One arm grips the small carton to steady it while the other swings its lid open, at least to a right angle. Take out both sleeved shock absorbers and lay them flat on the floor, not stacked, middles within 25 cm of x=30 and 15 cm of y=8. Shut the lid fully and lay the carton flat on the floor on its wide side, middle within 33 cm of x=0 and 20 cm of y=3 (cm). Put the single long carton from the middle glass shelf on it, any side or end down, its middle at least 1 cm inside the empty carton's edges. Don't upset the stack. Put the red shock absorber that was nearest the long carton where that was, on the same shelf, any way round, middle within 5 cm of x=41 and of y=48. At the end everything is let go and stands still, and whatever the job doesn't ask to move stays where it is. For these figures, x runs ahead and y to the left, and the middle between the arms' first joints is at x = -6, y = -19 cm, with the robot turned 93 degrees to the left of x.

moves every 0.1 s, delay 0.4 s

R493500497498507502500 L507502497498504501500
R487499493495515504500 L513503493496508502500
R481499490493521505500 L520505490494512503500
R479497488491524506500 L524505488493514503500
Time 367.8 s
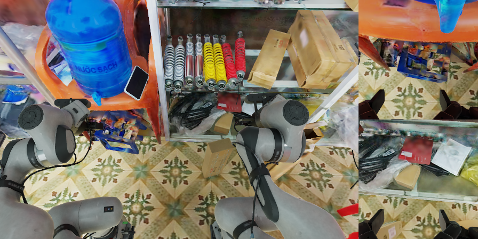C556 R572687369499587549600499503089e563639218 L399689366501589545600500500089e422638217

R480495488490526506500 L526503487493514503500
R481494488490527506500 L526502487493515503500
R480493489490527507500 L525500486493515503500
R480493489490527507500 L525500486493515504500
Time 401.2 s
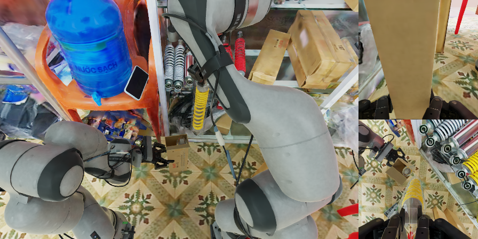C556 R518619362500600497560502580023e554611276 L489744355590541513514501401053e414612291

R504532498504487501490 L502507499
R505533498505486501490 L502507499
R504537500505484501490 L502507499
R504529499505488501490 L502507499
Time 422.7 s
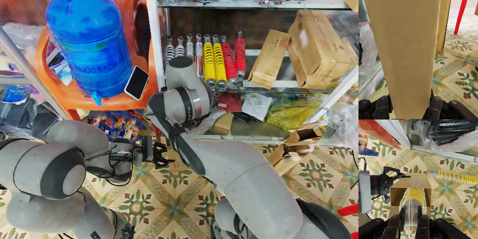C556 R496678358498600499599502516023e550616252 L489744356590541512513501401053e415612292

R507428504500503498490 L498507498
R507428505500503498490 L498507498
R507426506499504498490 L497507498
R507415506499504498490 L497507498
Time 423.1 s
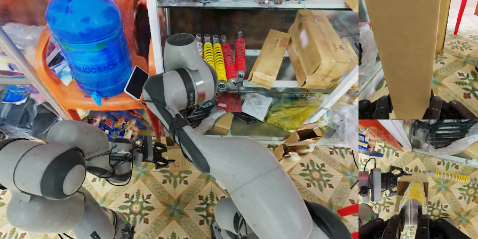C556 R497659356499600500598501517023e550616254 L490744356590541512513501401053e415612292

R507407506500504499490 L497507498
R506428507500504499490 L497507498
R506428508501504499490 L497507498
R505450509500504498490 L497507498
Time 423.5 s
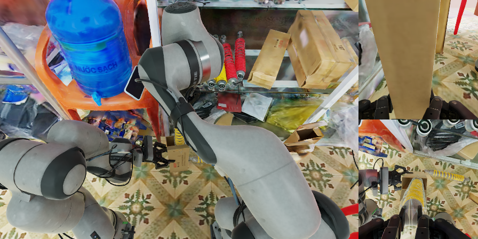C556 R497640356499600500598501518023e550614261 L490744356590541512513501401053e415612292

R505464508500504498490 L497507498
R505477508500504499490 L497507498
R506485506501504499490 L497507498
R507488504501504498490 L497507498
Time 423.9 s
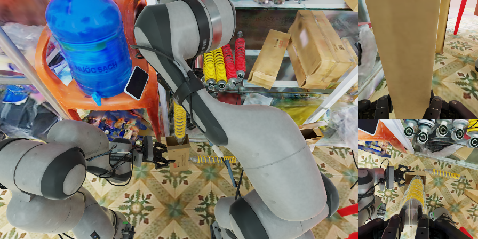C556 R497622356499600500598501518023e549612272 L490744356590541512513501401053e415612292

R507489502502505498490 L497507498
R507489501502505498490 L497507498
R508489501502505498490 L497507498
R508489502502504498490 L497507498
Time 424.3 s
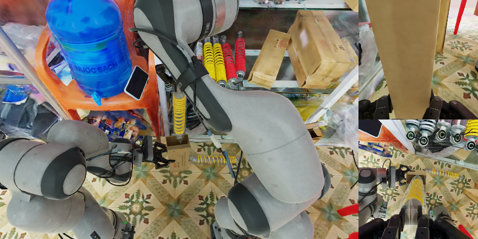C556 R497619357498600498598502518023e549612278 L490744356590541512513501401053e415612292

R508490502502504498490 L497507498
R508490502502504498490 L497507498
R508490502502504498490 L497507498
R517490502502496498490 L497507498
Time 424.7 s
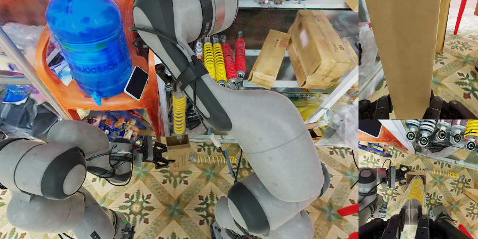C556 R497619357498600499598502518023e549612279 L490744356590541512513501401053e415612292

R526490502502488498490 L497507498
R532491502502479499490 L497507498
R537492502501475499490 L497507498
R538493500502474499490 L497507498
R538495497502473499490 L497507498
R537496496502472499490 L497507498
R537498494502472499490 L497507498
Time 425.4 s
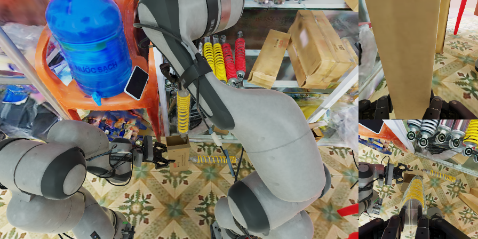C556 R502617359499600499594502534023e550611278 L490744356590541512513501401053e415612292

R538499494502472498490 L497507498
R539500494502472498490 L497507498
R536507492502472499490 L497507498
R533513491501472499490 L497507498
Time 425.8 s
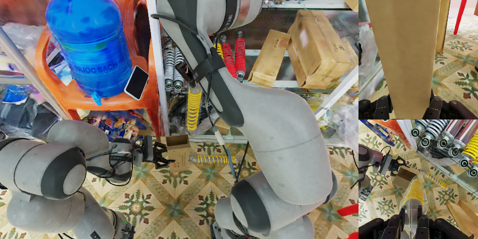C556 R511616360498600499580502559023e552611277 L490744356590541512513501401053e415612292

R523527488502474499490 L497507498
R514538487503475499490 L497507498
R508540488504479499490 L497507498
R506545486504481500490 L497507498
